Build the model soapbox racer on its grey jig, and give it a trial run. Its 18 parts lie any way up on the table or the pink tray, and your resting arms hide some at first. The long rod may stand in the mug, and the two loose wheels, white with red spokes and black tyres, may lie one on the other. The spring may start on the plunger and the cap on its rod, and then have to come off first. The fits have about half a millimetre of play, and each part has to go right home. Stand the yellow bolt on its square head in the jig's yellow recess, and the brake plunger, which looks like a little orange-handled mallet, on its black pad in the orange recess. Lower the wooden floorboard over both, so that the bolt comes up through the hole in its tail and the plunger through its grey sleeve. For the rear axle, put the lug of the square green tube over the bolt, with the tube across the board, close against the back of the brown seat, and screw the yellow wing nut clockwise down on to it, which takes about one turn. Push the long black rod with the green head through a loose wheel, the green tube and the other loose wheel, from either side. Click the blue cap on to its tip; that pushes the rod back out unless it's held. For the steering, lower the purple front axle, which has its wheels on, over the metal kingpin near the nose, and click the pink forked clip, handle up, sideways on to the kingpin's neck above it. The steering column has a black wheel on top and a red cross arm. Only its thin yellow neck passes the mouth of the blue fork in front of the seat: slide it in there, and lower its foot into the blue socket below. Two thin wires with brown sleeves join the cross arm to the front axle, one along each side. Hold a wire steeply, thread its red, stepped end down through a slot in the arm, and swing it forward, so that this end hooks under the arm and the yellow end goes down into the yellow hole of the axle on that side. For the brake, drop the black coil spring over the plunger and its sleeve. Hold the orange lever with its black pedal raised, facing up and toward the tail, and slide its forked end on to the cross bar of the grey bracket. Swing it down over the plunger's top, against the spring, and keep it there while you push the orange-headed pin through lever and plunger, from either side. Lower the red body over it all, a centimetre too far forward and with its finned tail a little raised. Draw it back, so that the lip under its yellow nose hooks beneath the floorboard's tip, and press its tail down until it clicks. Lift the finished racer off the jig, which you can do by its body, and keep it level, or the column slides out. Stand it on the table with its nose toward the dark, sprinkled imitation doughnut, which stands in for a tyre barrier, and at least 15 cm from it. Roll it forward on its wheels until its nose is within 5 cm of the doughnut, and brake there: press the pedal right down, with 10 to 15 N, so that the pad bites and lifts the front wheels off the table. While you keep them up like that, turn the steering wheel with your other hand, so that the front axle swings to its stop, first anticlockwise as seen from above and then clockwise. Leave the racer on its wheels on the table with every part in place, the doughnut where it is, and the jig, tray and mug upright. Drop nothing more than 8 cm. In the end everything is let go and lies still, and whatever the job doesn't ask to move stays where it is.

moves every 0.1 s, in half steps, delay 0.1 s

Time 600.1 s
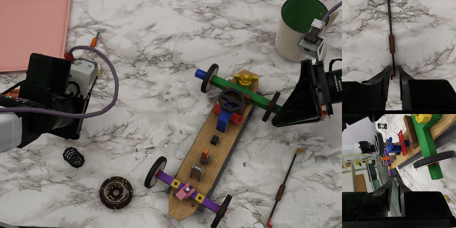C565 R539642312410544504543587525013 L436666318506588547596509472017

L500496507504496502500
L499496506504496502500
L499496506504496502500
L499498506
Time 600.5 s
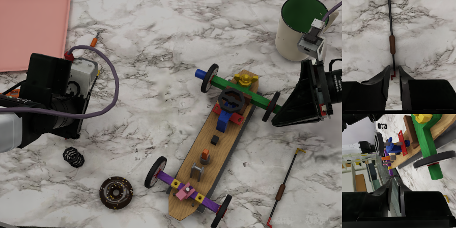C565 R539642312410544504543587525013 L436666318505588548596509473017

hold
hold
hold
hold
